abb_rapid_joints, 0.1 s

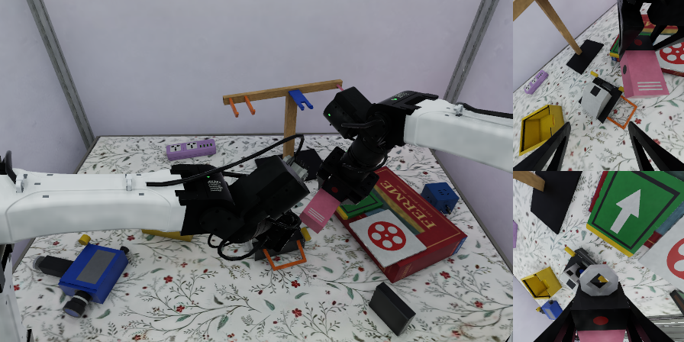R joints 36 103 91 -58 -3 72, 329 -147 159, 25 24 -94, -53 -77 -34, 50. L joints -70 107 91 -37 -35 -15, 255 -14 183, 70 -25 -66, -56 -77 -30, 77. Camera -166 0 647, 76 2 -65, 1 -100 -1
T_ROB_R: MoveAbsJ [36.3,103.1,91.4,-58.1,-3.0,72.2], vmax, fine, tool0;
T_ROB_R: g_MoveTo 50.0;
T_ROB_L: MoveAbsJ [-69.6,107.4,90.5,-37.0,-34.8,-14.8], vmax, fine, tool0;
T_ROB_L: g_MoveTo 77.5;

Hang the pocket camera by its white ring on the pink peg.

T_ROB_R: MoveAbsJ [33.8,103.3,89.2,-45.1,-1.8,61.1], vmax, fine, tool0;
T_ROB_R: g_MoveTo 35.4;
T_ROB_L: MoveAbsJ [-64.1,103.9,89.1,-42.6,-31.8,-12.2], vmax, fine, tool0;
T_ROB_L: g_MoveTo 78.3;
